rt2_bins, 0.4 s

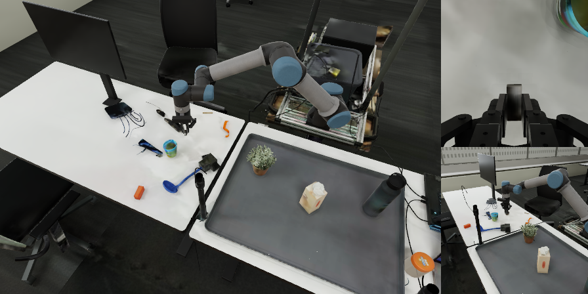R 467 -646 76, 0 0 -100, 43 -90 0, 13. Camera 1311 -62 1138, -59 -26 -77, -41 91 0

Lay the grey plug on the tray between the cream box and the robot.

0 114 181 131 128 128 128 255
